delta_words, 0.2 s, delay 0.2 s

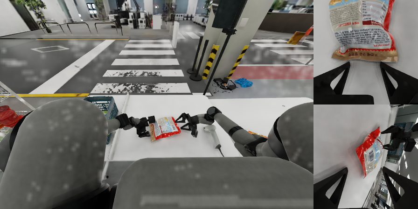R 160 594 395, -83 56 5, -56 -83 4, 89. L -61 624 368, 49 87 11, 19 2 -98, 79. Base. Camera 640, 0 71 71, 100 0 0

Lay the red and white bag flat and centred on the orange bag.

R left 26 near 2 tipaway 1 open 1 L right 0 open 1 B500500498
